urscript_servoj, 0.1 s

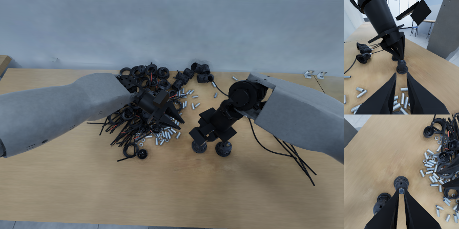R joints -32 -29 69 91 21 -9 74, 394 36 81, -29 32 -90, 75 66 0, 11. L joints 39 42 -78 -66 43 -34 77, 434 117 96, -44 -86 -27, -89 46 -1, 24. Torso joints -171. Base. Head 0 62. Camera 247 122 573, 42 4 -91, 8 -100 -1
servoj([-0.5598, -0.5121, 1.1999, 1.5846, 0.3684, -0.1576, 1.2853]) # right
rq_move(223) # right
servoj([0.6773, 0.7338, -1.3685, -1.1540, 0.7544, -0.6002, 1.3423]) # left
rq_move(187) # left
set_torso([-0.171])
set_base([0.000, 0.000, 0.0000])
set_head([0.0000, 1.0885])

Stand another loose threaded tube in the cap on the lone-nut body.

servoj([-0.5636, -0.5121, 1.2073, 1.5897, 0.3806, -0.1696, 1.2861]) # right
rq_move(255) # right
rq_move(186) # left
set_base([0.000, 0.000, 0.0001])
set_head([0.0000, 1.0902])
